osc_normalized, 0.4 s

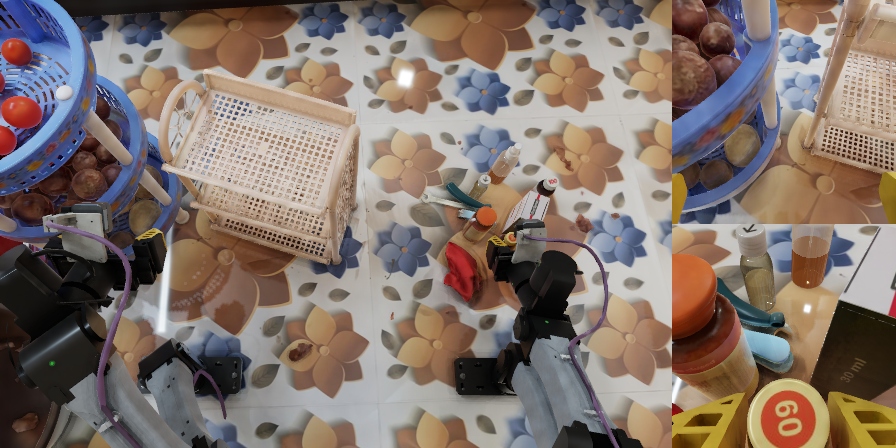R 263 -322 67, 85 6 -52, 6 -100 -1, 37. L 194 353 305, 83 -3 -56, -2 -100 2, 93. Camera -26 23 987, 33 0 -94, 0 -100 0

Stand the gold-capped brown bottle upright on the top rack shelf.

[0.015, -0.001, 0.071, -0.008, -0.029, 0.001, 0.33, 0.000, 0.000, 0.000, 0.000, 0.000, 0.000, -1.00]
